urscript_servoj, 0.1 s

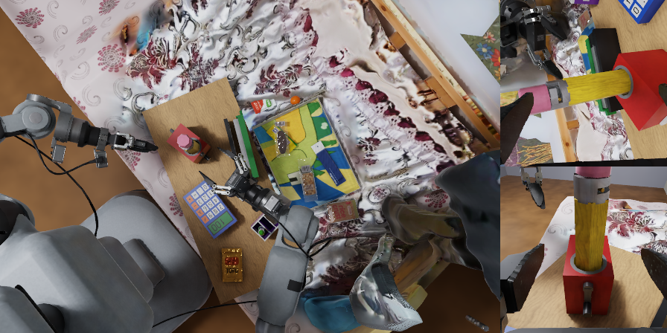R joints -27 58 -17 84 32 -4 -71, 384 88 271, -24 93 -27, 97 25 0, 81. L joints 148 -29 -77 -130 44 -30 -7, 288 203 288, 58 -70 -41, -31 28 -91, 100. Camera 438 -45 1390, 2 5 -100, 78 -63 -1
servoj([-0.4708, 1.0072, -0.3050, 1.4743, 0.5581, -0.0747, -1.2362]) # right
rq_move(49) # right
servoj([2.5877, -0.5124, -1.3356, -2.2609, 0.7669, -0.5228, -0.1282]) # left
rq_move(2) # left

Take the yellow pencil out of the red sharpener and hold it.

servoj([-0.4704, 1.0154, -0.3065, 1.4688, 0.5569, -0.0725, -1.2379]) # right
rq_move(54) # right
rq_move(0) # left
